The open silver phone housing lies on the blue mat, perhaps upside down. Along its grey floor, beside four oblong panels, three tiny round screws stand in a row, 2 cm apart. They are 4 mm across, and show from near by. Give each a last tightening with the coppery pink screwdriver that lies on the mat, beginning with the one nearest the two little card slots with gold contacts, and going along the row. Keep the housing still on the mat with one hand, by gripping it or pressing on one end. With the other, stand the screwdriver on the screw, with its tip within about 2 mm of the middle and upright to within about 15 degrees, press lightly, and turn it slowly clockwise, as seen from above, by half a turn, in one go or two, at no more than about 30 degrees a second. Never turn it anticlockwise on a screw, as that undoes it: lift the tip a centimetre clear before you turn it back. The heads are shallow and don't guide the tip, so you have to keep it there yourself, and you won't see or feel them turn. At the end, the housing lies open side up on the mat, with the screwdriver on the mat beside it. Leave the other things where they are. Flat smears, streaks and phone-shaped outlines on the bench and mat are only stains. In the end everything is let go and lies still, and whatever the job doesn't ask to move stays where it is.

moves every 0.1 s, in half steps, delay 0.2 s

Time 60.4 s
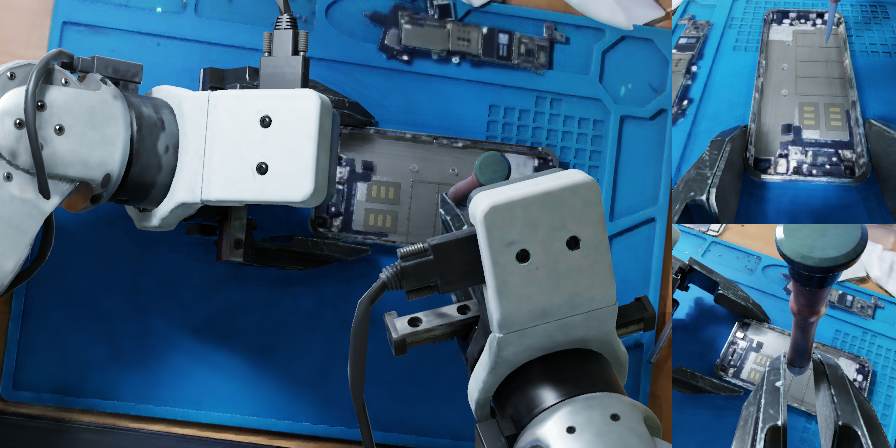C582 R531663262483566574597499523011e577618205 L524678263588547493492499400057e461644226

R498492506 L496504505
R498492506 L496504505
R498492506 L496504505
R499494504 L496504505
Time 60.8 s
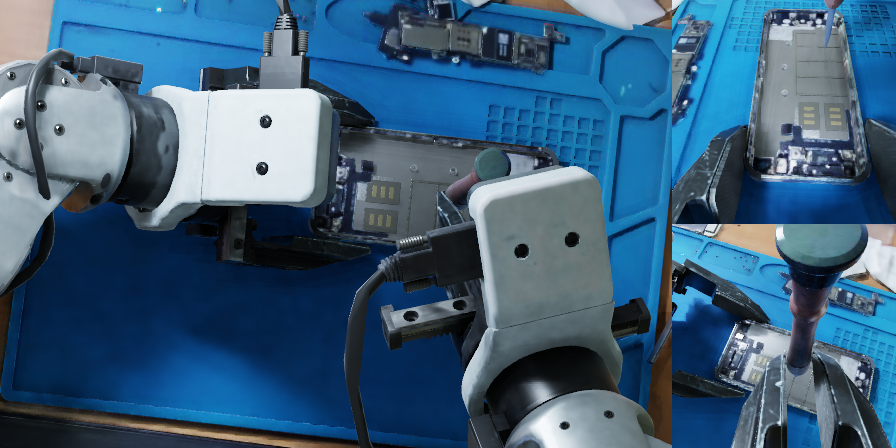C582 R531663262484566574598499521011e577619206 L524678263588547493492499400057e461644226

R497494503 L496504505
R499496502 L496504505
R499496502 L496504505
L496504505
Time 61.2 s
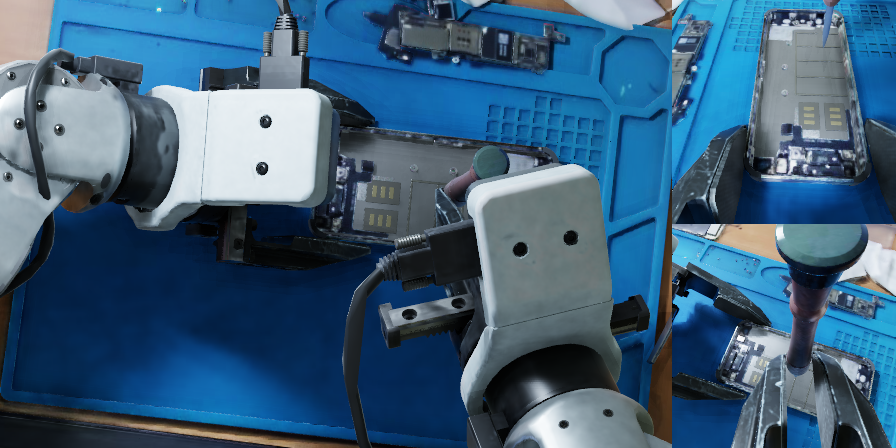C582 R531662262484566574598499522011e577619206 L524678263588547493492499400057e461644226

L496504505
L496504505
L496504505
L499504502
L501504498
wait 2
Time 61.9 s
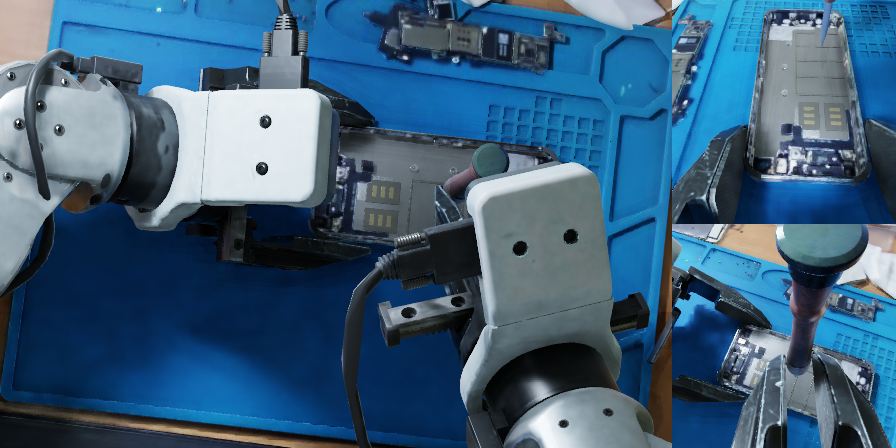C582 R531662262484565574598499522011e577619206 L524678263588547493493499400057e461644226

hold
hold
R497504509
R493506515
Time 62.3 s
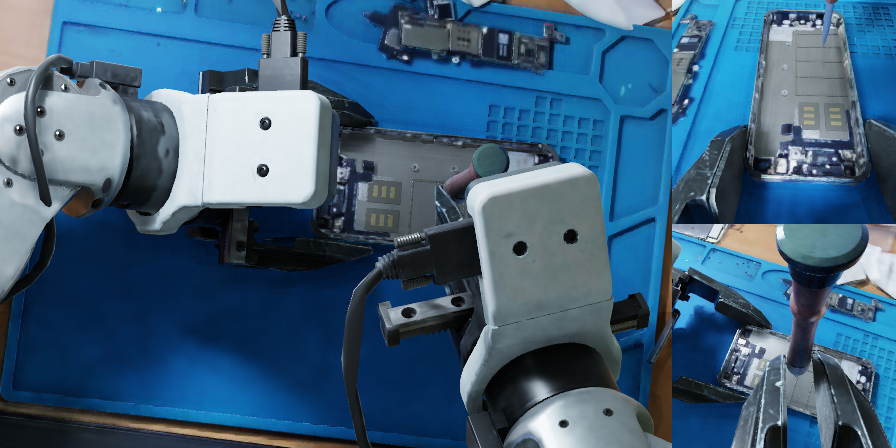C582 R531662262484565574598499522011e577619206 L524678263588547494494499400057e461644225

R492510516
R494512511
R493512508
R493512508
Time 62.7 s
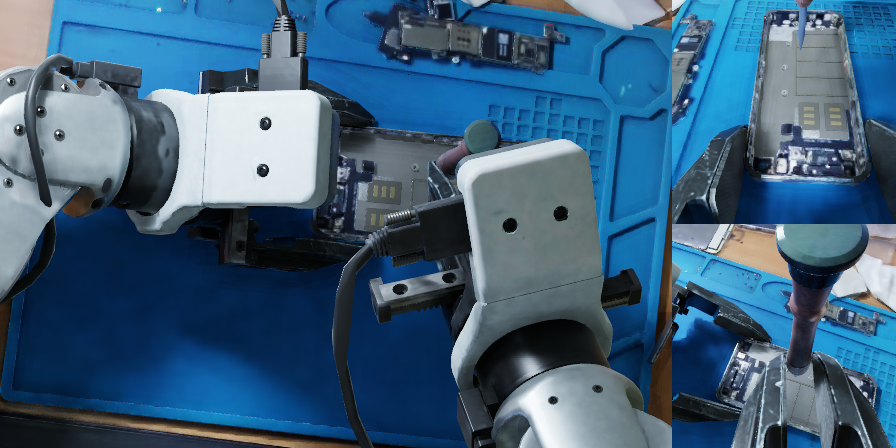C582 R530662265484564575598498522011e576620208 L524678263588547494494499400057e461644225

R493512508
R495510509
R496508505
R496506501
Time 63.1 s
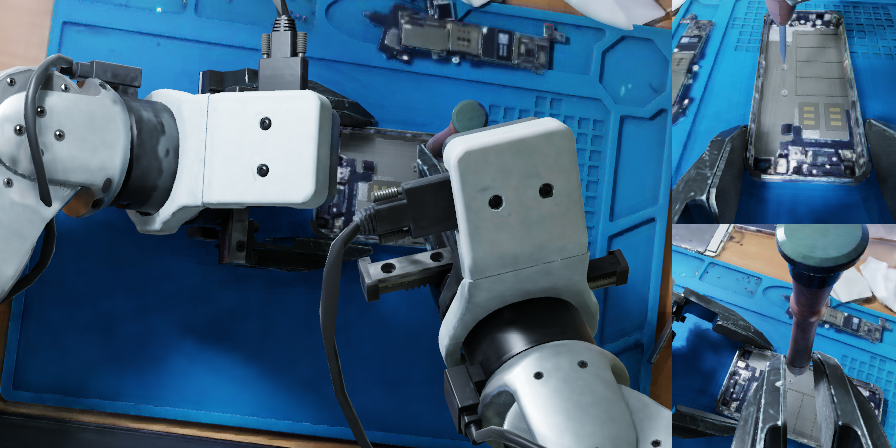C582 R529663267484564575598498522011e575622209 L524678263588547494494499400057e461644225

R496504499
R496504499
R498504499
R498504499
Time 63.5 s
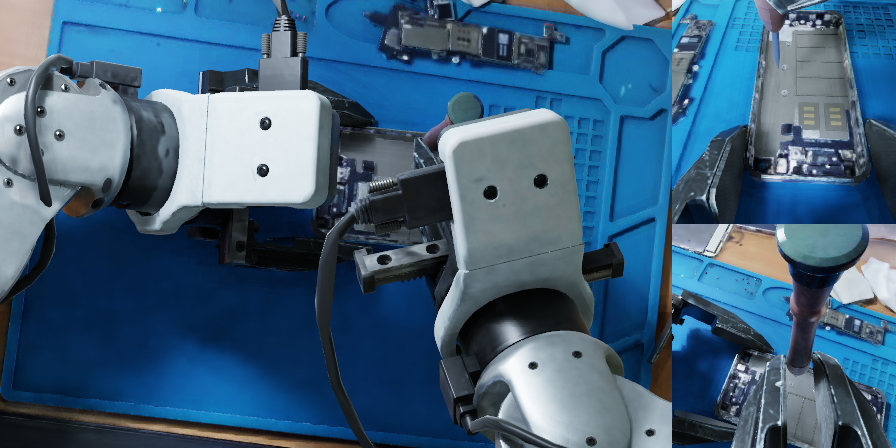C582 R529664268484565575598498522011e574623210 L524678263588547494494499400057e461644225

hold
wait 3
R498500499500484500490
R496500499500468500490
R498498499500456500490
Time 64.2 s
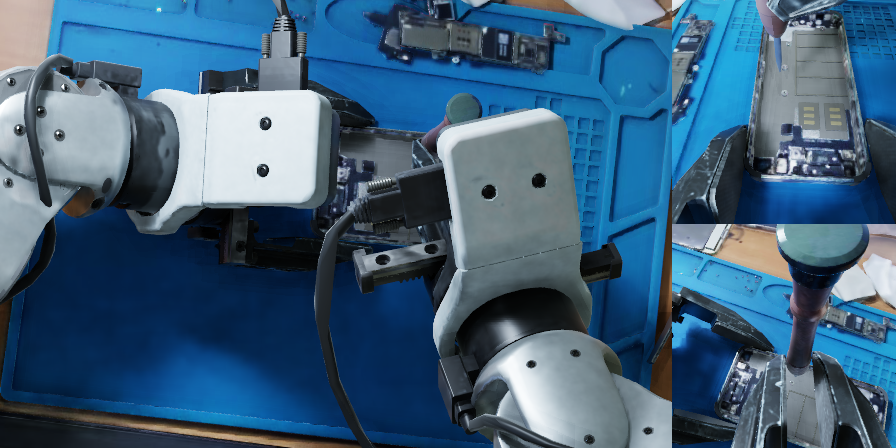C582 R529664268483565574597499523011e575622210 L524678263588547494494499400057e461644225

R497496503502454501490
R499494504504456499490
R499496504504456499490
R503496505504456499490
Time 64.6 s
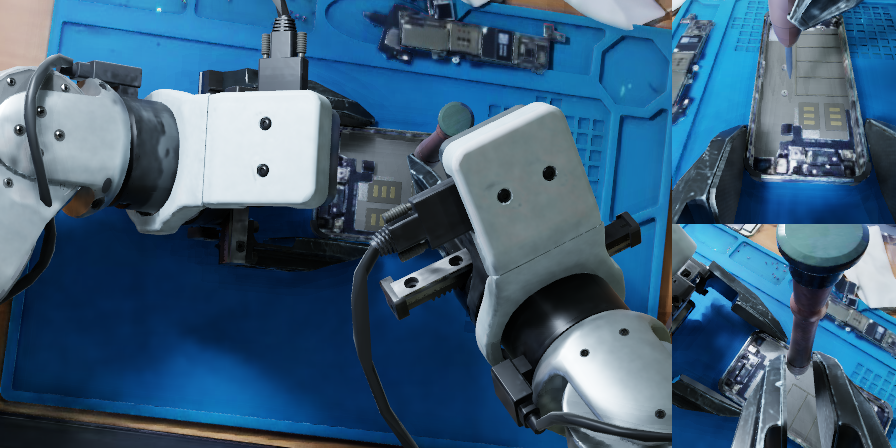C582 R528665267463566565587501550011e578615212 L524678263588547494494499400057e461644225

R503498505503454499490
R504500501503454499490
R504500499503454499490
R506500500503456497490
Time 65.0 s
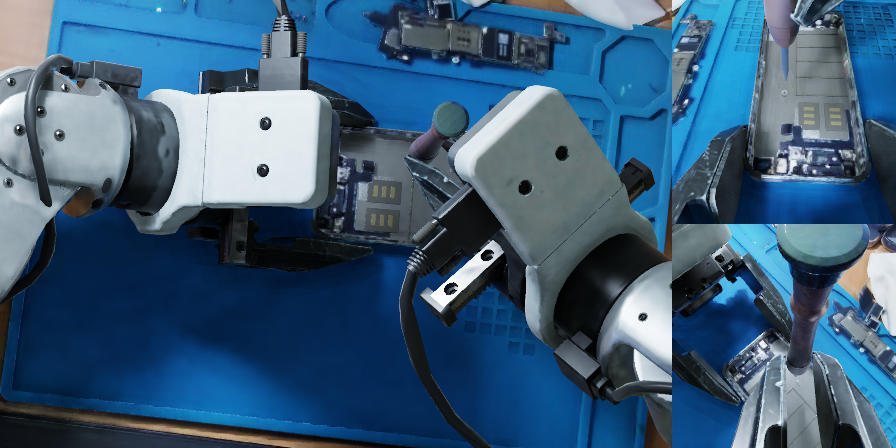C582 R527664267447565554572501569011e579611213 L524678263588547494494499400057e461644225

R508500503503456497490
R508502501501456496490
R508502501501454496490
R506502500501454498490
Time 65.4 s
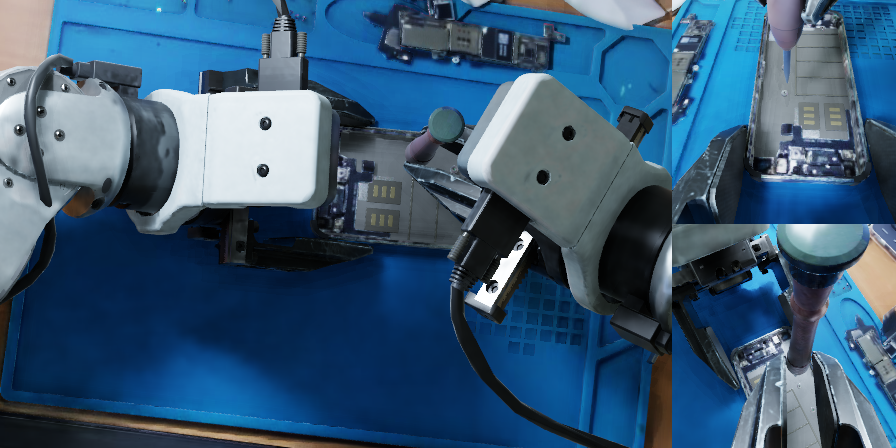C582 R527664266432565535547501588011e579611217 L524678263588547494494499400057e461644225

R508502501501456498490e487520521
R511502499501456498490e486522523
R511500504503458497490
R514496509505458497490
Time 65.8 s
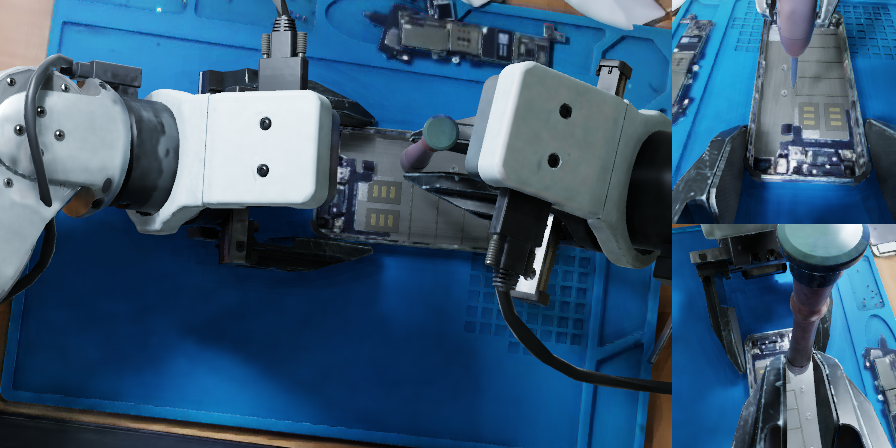C582 R526665265424564513519503598011e577613222 L524678263588547494494499400057e461644225

R511498504503456497490
R513502500501456496490
R513502500501456496490
R514502503501474498490
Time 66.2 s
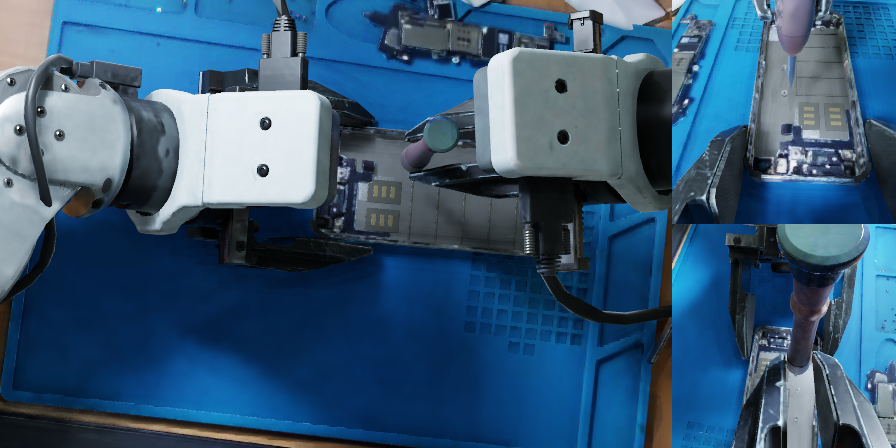C582 R526664265423564495494501600011e574616227 L524678263588547494494499400057e461644225

R513500504501490498490
R511498506
R504496506
R504496508
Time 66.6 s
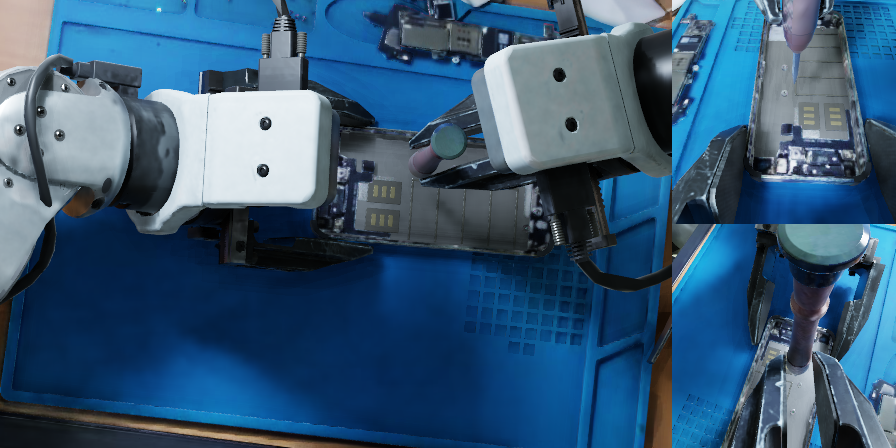C582 R527665265425564483479502598011e570618231 L524678263588547494494499400057e461644225

R504496508
R504496508
R503496505
R501496504
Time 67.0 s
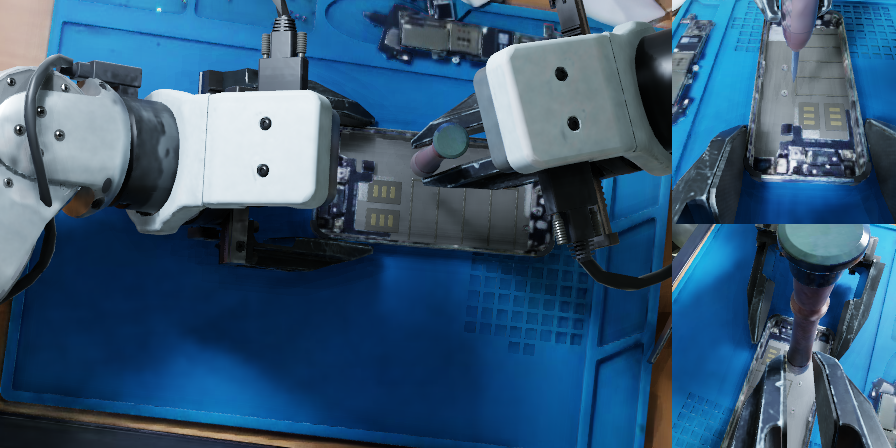C582 R527665265426565483479501598011e570618231 L524678263588547494494499400057e461644225

R501496504
hold
hold
hold
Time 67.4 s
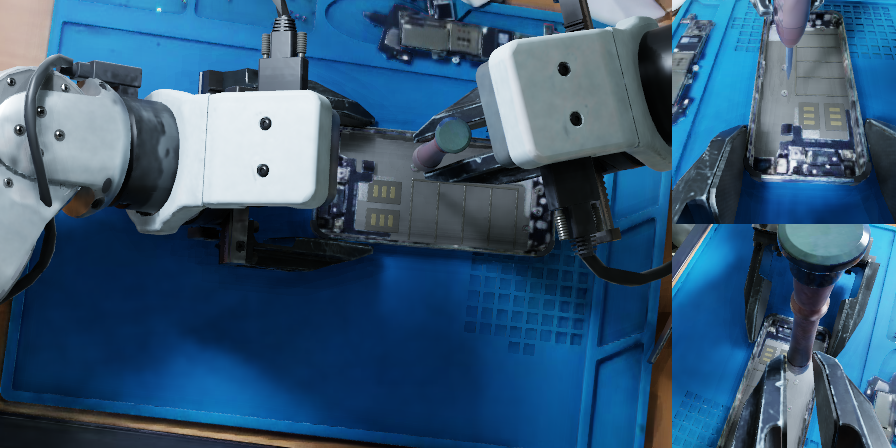C582 R527665265426565483479501598011e570618231 L524678263588547494494499400057e461644225

hold
R501508503
R503514503
R503516505
R502518501
R503518499
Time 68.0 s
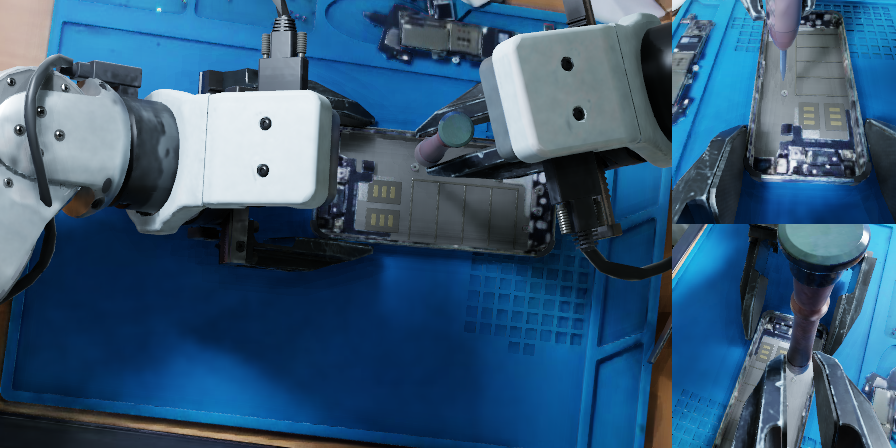C582 R528666266425564484480501598011e569618232 L524678263588547494494499400057e461644225

R501514496
R502512494
R501512490
R502514488
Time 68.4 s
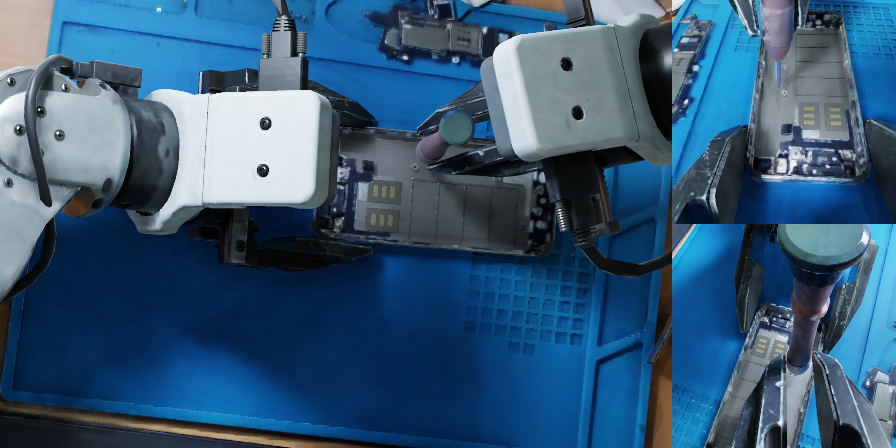C582 R528667267425564484480500598011e568620232 L524678263588547494494499400057e461644225

R501512490
R501510492e501496503
R498508493
R498506493
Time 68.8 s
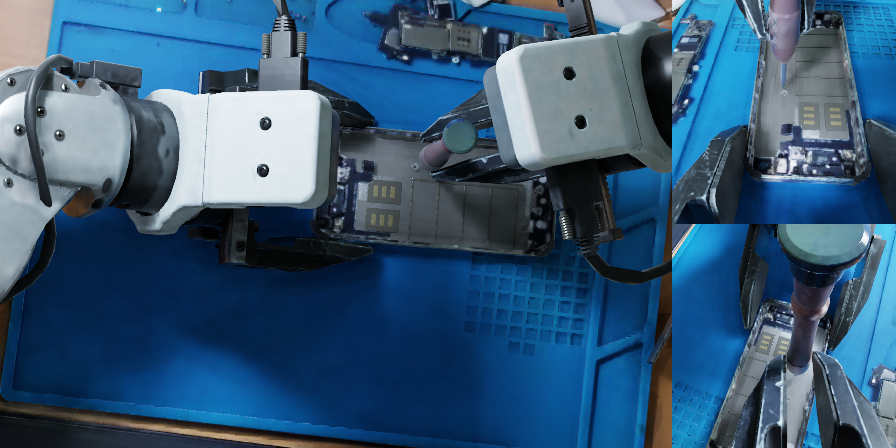C582 R529668266426565484479500598011e568620232 L524678263588547494494499400057e461644225

R500506494
R502506494
R502506494
R502506494
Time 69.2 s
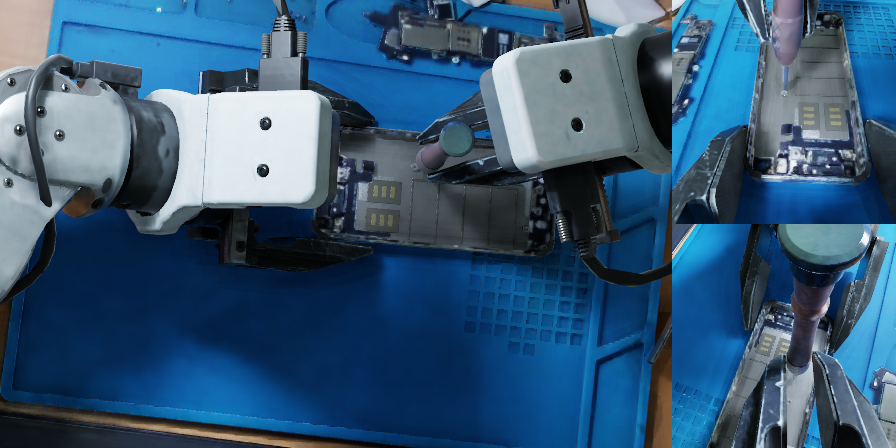C582 R528668266425564484479500598011e568619233 L524678263588547494494499400057e461644225

R501506496
R501504496
R501504496
R501504496
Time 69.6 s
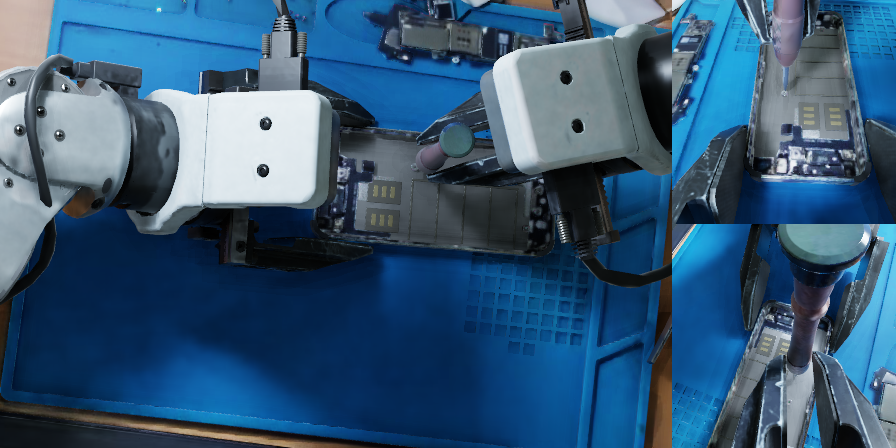C582 R528668266425564484479500598011e569619232 L524678263588547494494499400057e461644225

R501504496
R501504496
R501504496
R501504496
R501504496
R501504496
R501504496
R501504498498510499490
R500502500498520499490
R500502500498526499490
R499502502498528499490
R499502502498528499490
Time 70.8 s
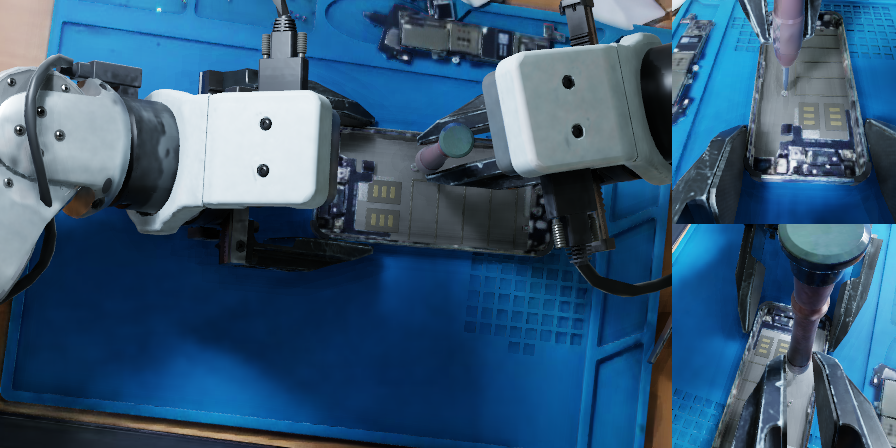C582 R528668266424564489485500599011e570618231 L524678263588547494494499400057e461644225

R499502502498528499490
R499502502498530499490
R502502501498530499490
R502502501498530499490
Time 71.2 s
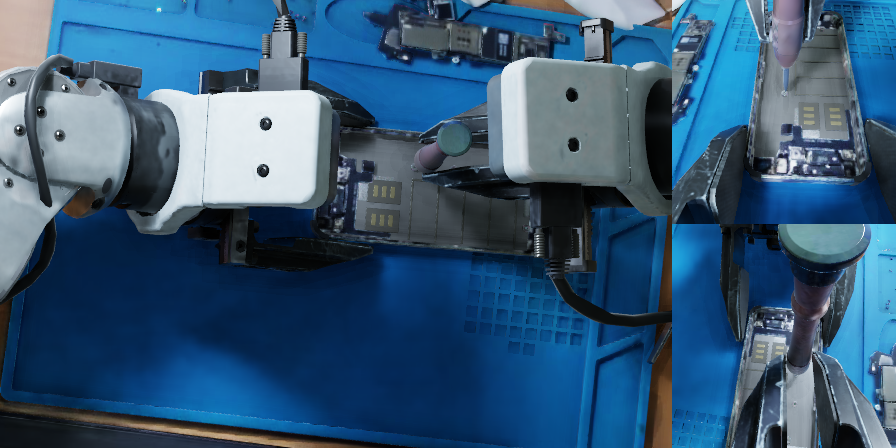C582 R528668266423564501501500600011e573617226 L524678263588547494494499400057e461644225

R502502501498528499490
R502502501499528497490
R502502501499530497490
R504502501498530499490
